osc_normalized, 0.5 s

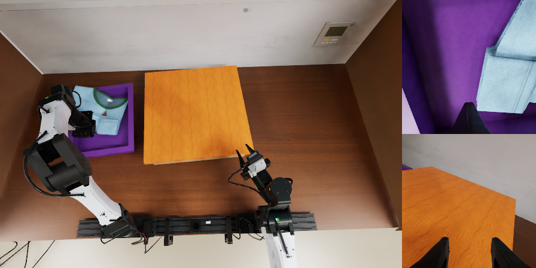R 229 -173 203, 90 43 -4, 42 -87 24, 35. L 368 412 106, 9 0 -100, 100 4 9, 0. Camera -33 -29 918, 42 0 -91, -3 -100 -1

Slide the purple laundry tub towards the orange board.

[0.000, 0.000, 0.000, 0.000, 0.000, 0.000, 0.26, -0.150, -0.006, -0.171, -0.008, -0.002, -0.006, 1.00]
